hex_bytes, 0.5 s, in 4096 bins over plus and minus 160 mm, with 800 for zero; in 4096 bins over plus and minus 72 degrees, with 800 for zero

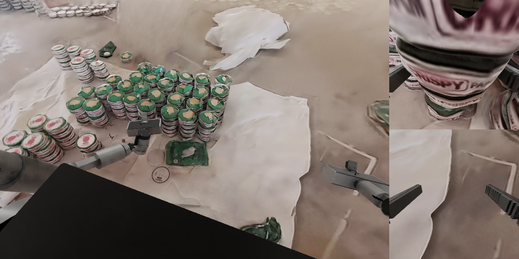R 559 685 346, 24 67 71, 95 -1 -32, 92. L -265 751 700, -11 31 94, 99 0 12, 87. Base. Head 20 52. Camera 848, -1 79 62, 100 1 0

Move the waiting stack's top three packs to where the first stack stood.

80080080080080080000076F7D258B7FC7FB7FA80F800800800800800
